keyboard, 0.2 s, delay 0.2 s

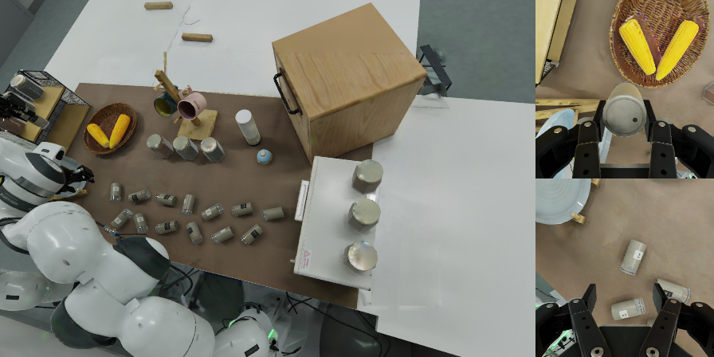R -814 733 303, -22 97 11, 85 13 51, 68. L -1074 659 581, 23 97 1, 95 -22 23, 40. Camera 936, -16 92 36, 98 17 0

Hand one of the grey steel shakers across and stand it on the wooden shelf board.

R> a3 f28 w3 k1 e6 l1 L> a40 f16 w8 i2 q3 j3 x40
